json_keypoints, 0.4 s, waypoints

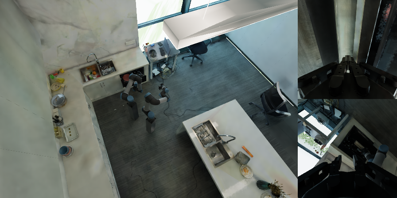R 563 4 595, 32 77 -56, -86 -1 -51, 31. L 537 640 186, 56 55 -62, 28 58 77, 1. Camera -727 -806 2987, 35 29 -89, 64 -77 0
{"right": {"points": [524.9, -88.2, 662.3, 585.3, 3.8, 608.3, 541.7, 3.5, 582.7]}, "left": {"points": [470.0, 573.4, 260.4, 540.2, 645.8, 194.5, 534.3, 633.6, 178.3]}}

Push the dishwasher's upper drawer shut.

{"right": {"points": [524.7, -88.9, 662.4, 585.1, 3.0, 608.1, 541.3, 2.7, 582.5]}, "left": {"points": [486.2, 608.0, 261.0, 556.5, 680.4, 195.2, 550.8, 668.7, 179.4]}}
